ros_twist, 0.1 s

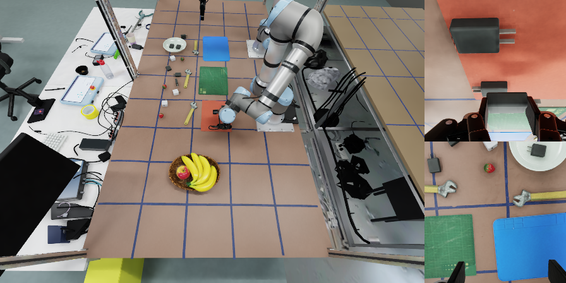R 502 -209 341, 4 -3 -100, -3 -100 3, 89. L 347 383 69, 0 -68 -74, 100 0 0, 45. Camera 438 1133 1019, -2 -48 -88, -100 -1 3

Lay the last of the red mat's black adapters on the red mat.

right_twist: {linear: {x: 0.000, y: 0.000, z: 0.000}, angular: {x: 0.00, y: 0.00, z: 0.00}}
right_gripper: {position: 0.089}
left_twist: {linear: {x: -0.005, y: 0.001, z: -0.090}, angular: {x: 0.05, y: 0.01, z: 0.03}}
left_gripper: {position: 0.031}
